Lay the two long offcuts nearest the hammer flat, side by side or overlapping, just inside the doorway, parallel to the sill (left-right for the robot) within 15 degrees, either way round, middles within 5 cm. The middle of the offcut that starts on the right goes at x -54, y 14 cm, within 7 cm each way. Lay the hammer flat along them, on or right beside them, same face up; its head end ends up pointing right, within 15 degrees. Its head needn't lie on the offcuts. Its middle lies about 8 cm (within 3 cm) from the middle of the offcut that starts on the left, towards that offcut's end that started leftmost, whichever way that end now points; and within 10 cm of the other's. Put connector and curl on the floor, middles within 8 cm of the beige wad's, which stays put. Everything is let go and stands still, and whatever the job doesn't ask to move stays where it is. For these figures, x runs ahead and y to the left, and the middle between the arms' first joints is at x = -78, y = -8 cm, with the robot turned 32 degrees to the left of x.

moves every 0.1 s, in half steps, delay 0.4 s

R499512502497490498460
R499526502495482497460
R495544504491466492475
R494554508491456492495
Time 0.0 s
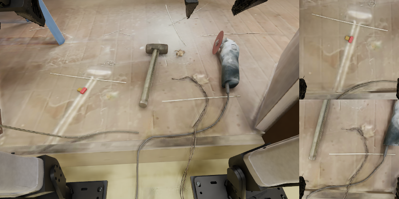C550 R533543343495590544600503505094 L433542337502590544600497501094

R492552512494448491500
R491554513494444491500
R487552513495440489500
R488554514496440488500
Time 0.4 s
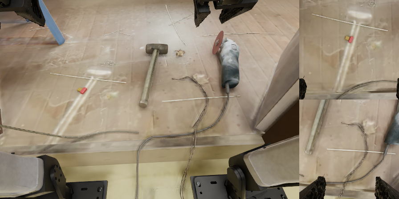C550 R533549343494592539599500514051 L433542337502590544600497501094

R487558515497440486500
R489562517497440486500
R489560517497440486500
R492560516499440487500
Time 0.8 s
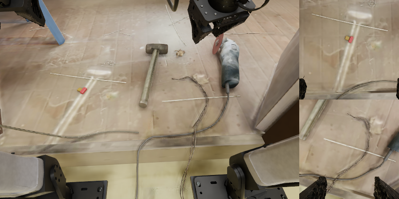C550 R533558344491595531592496538050 L433542337502590544600497501094

R492560516500440486500
R493560514502440487500
R492560516503440485500
R492560516503440485500
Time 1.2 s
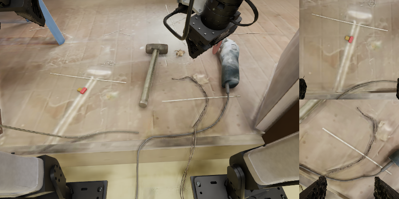C550 R532568345491596525577491563050 L433542337502590544600497501094

R492560516506440485500
R492560516506440485500
R492560516508440484500
R492560519510440482500
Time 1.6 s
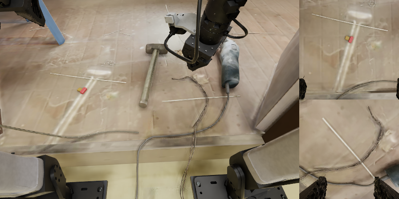C550 R532578347492597521556487581050 L433542337502590544600497501094

R492558516511440483500
R492558516511442483500
R493552514507454486500
R493546514501466488500
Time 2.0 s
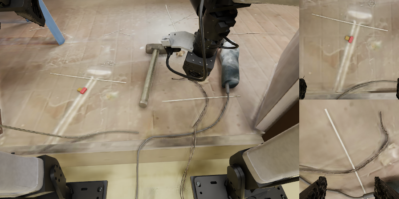C550 R531587349493598520532483593050 L433542337502590544600497501094

R495538511498476492500
R497534508497482493500
R499528502497486493500
R501526498494490494500
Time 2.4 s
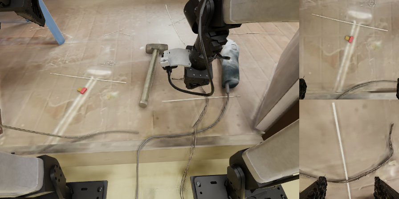C550 R530596350494597521507479598050 L433542337502590544600497501094

R501526496493494493500
R502526494490496493500
R502526494490496493500
R500520493492496494500
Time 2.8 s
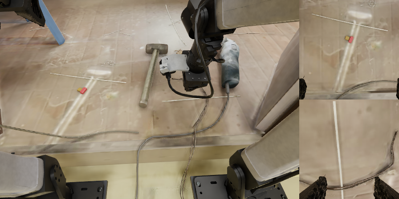C550 R529601352494598521498479598050 L433542337502590544600497501094

R501512496493498496500
R501506496495498497500
R501506496
R499504497
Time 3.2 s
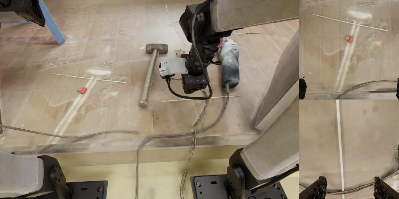C550 R529604352495598517497483598050 L433542337502590544600497501094

R499504497
R499504497
R499502497
hold
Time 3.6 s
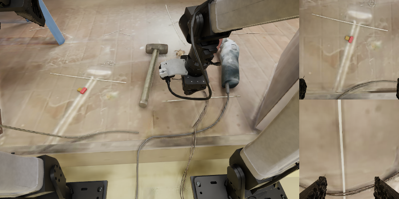C550 R529605351496599516497484599050 L433542337502590544600497501094

hold
hold
hold
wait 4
R501500496
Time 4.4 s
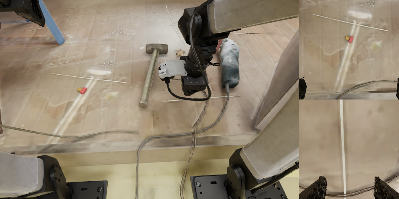C550 R529606351496599515496485599050 L433542337502590544600497501094

R502502494
R502502494
R502522494492498497500 L500510507497508501460
R502540494483498496500 L497520515494518501460
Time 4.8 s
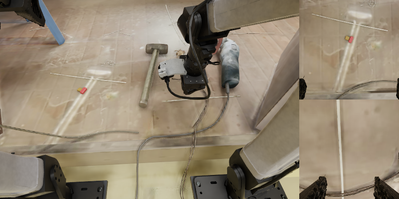C550 R529605352496599516496484599050 L433542337502590544600497501094

R502556494478496493500 L497538527491532503474
R502558497477496494500 L496550538487544505495
R502546497483498496500 L497556544487554505500
R501536496488498497500 L499554545489558505500
R502528497491500499500 L499550545491560506500
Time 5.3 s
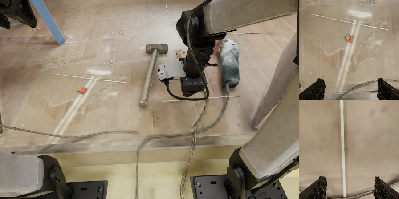C550 R529609352498599511495489599050 L432543338503590543600498498055

R501526498 L501548544493560507500
R500526500496500499500 L501548544494562508500
R501528503 L500544546494562508500
R499530504498500499500 L500542546496562509500
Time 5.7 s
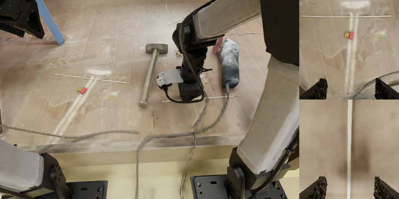C550 R529617351501600501493499600050 L430552344508594532597499477051

R499530504 L499540548498562511500
R501528503497500501460 L499538548499562512500
R500528500497500501460 L501538549498562513500
R500500500500500500468 L500500500500500500500
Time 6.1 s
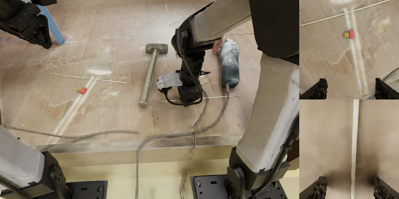C550 R529620351502600498493502600050 L428562349511597522588500453051

R500500500500500500489 L500500500500500500500
L501492491
L502494494
L503494492
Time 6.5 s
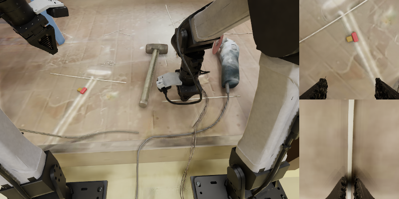C550 R529620351502600498493502600007 L427569356512598516574502432051

R500504500 L504494498500508500500
R500506500 L504496501501516503500
R501508498 L507496504501524506500
R501510498 L504498508501528506500
R501510498 L501514520499538509500
R501510498 L499530533497548512500
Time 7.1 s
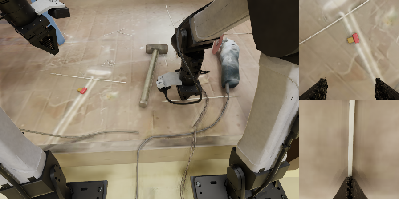C550 R529620351502600498493502600002 L427569356512598516574502433051

R501510496 L496546541496556517500
R501510496 L495552543496558517500
R501510496 L493548543499560519500
R501510496 L491544545501560520500
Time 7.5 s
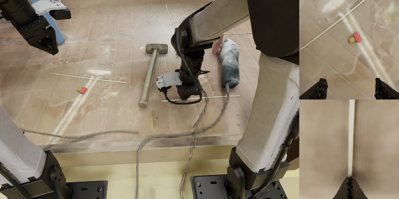C550 R529620352502600498493502600002 L427570357511598516566504425051

R493504488498498503498 L492544548502562518500
R485498480497496508498 L492544548504562519500
R471498464498490506498 L492546548504562519500
R458498445497484505498 L492548548504560519500
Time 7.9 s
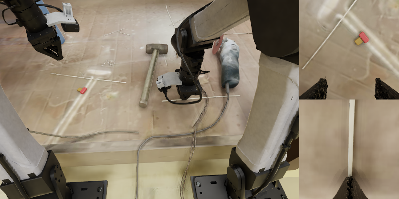C550 R529620352502600498493502600002 L426579363508599510544506411051

R443498435497482505498 L494550544504560519500
R440498435497486505498 L493554543503558517500
R434498448497494508498 L495562533498550513500
R428498454497500508498 L497576522493544510500
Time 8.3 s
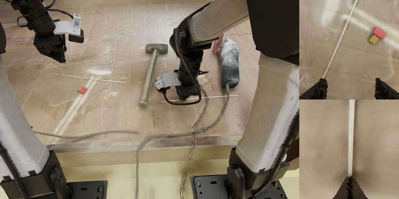C550 R527620350502600499490501599002 L424586370502599512518511402051

R422498462497506508498 L502578508487530505500
R419498467497510508498 L504574501483520503500
R416498475497514508498 L505550496487514501500
R414498481498516506498 L507530493490510500500
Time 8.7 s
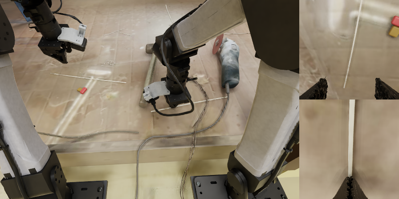C550 R517620343503600499478502598002 L422593377498599515494515401051

R412496484497520505498 L506516492493508500500
R415496483495524504498 L507514490493506500500
R418494486493526503498 L507514490490506500500
R424492485492528502498 L507514490490506500500
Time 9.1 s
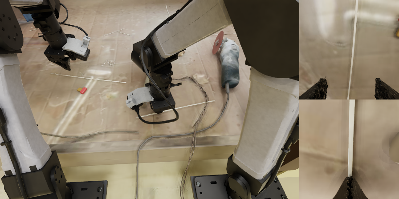C550 R504620338502600500476501597002 L422601379498599512486511402051

R429488488492530502498 L508514488490506500500
R438486492493528500498 L508512488491506499500
R461490490491524499498 L508512488491506499500
R471492493489522498498 L508512488491506499500
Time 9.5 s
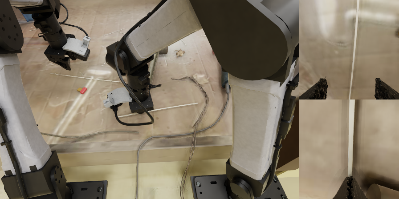C550 R489620338500600502481498598002 L422601379497599512485512402051

R481494492491518496498 L508512488491506499500
R477494494492516497498 L507512490491506499500
R480494491492514497498 L507512490491506499500
R487496491492512497498 L507510490493504500500
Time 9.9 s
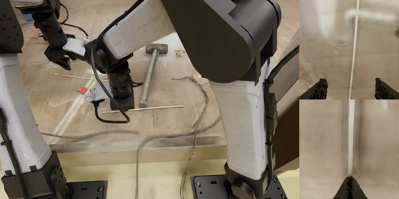C550 R477617339497600503490497599002 L422601379497599512485511402051

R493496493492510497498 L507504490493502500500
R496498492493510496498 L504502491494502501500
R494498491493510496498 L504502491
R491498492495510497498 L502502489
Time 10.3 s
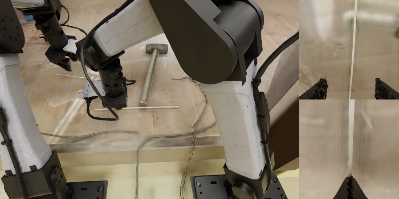C550 R472616340497600503495497600002 L422603379498599511484510402051

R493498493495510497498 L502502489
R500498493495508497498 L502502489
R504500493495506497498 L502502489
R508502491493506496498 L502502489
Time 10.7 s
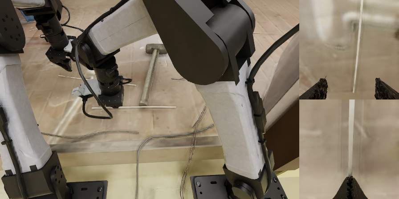C550 R470615340497600503497497600002 L422603379497599511483510402051

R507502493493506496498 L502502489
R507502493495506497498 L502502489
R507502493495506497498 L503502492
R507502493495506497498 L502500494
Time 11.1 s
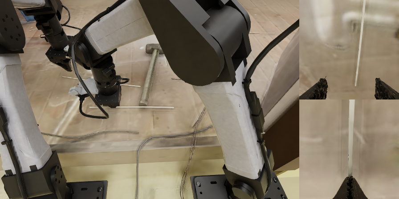C550 R468615340497600503499497600002 L422603379497599511483510402051

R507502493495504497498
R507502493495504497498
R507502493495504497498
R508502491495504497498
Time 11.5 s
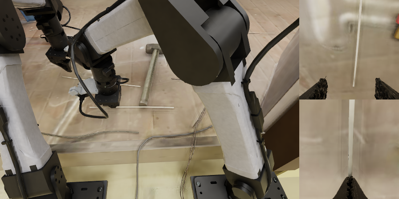C550 R468615340497600503499497600002 L422603378497600509483508402051

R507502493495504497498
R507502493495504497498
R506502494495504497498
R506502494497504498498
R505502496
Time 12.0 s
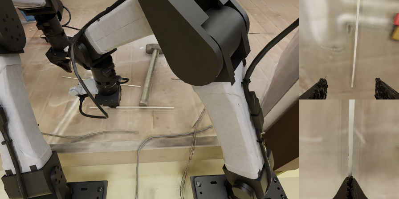C550 R468615340497600503499497600002 L423603378497600508482508402051

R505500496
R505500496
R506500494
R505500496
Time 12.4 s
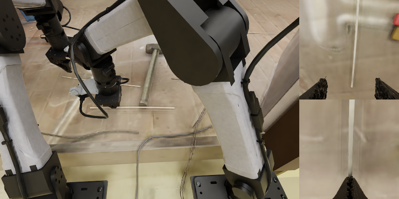C550 R469615340498600502499498600002 L423603378497600508482508402051

R505500496
R506500494
R505500496
R506512494495504497498 L500522500495502497500
R507524493493504496498 L498542499489504498500
R507532493493504496498 L498558499488506497500
R507534493493504496498 L499562494485506497500
R503530495493504496498 L498546496489504498500
R502530497493504496498 L497532501
R501522498495504497514 L497524501
R498512499497504501514 L496522502498500499500
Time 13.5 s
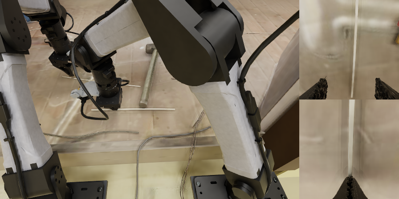C550 R469618339500600501500499600002 L422610378498600503480502402051

R502512497497504501511 L496528502
R502512497 L496534502
R502488497499504504500 L497532505
R502462497503504509500 L496530507503498499500
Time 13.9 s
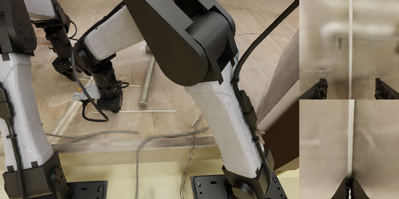C550 R469620339502600499500501600010 L423615377499600498479498402051

R507434497507506514500 L496530507503498499460
R514406497513508521500 L496530507503498499460
R512398503514508522500 L496528499498498499468
R533408508511516519500 L498528492496498499488
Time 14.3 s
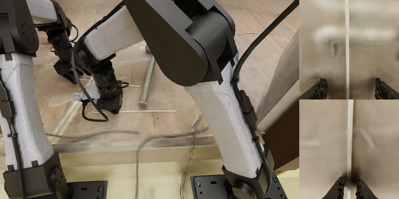C550 R469620339502600499500501600015 L423618377499600496479496402051

R557428509505522513500 L498528492
R583444506499528509500 L498528492
R569454505498524506500 L497528491
R569452501497524508500 L498528492
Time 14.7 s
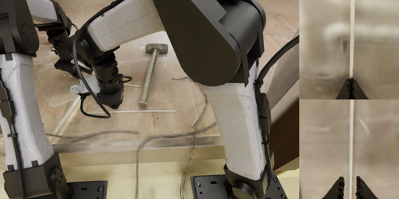C550 R470610339495600504500496600015 L422618379499600499479499402002

R572450498496524507500 L498528492
R587448493494528506500 L498528492
R573454496496524507500 L497526491
R573456492496524507540 L497528491
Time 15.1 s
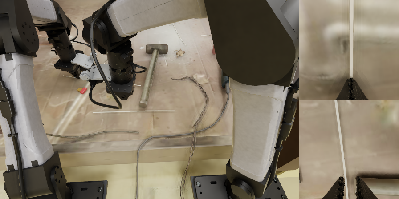C550 R480603341492599507511493599015 L422618379499600499479499402002

R576456488493524507540 L497528491
R586452488493528507540 L500528490
R571458488494524508525 L498528492
R569458484494522508515 L500512490
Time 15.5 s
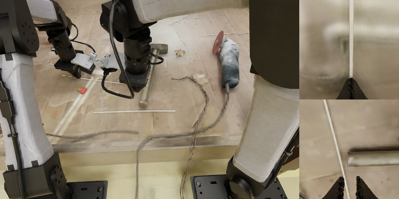C550 R490596343492599509522493597025 L422618379499600499479499402002

R572460483493522507500 L498496489
R582456486493526507500 L498482489
R571462485494522508500 L498478489
R567460483496520509500 L500458490
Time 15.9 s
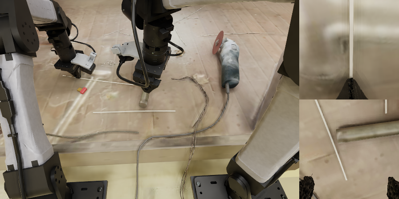C550 R502590344491599510533494594077 L422618379499600499479499402002

R567458483496518509500 L498438492
R576452484496522509500 L498422492
R562458487497516508500 L500430490
R557452488499516509500 L510430475499498497500
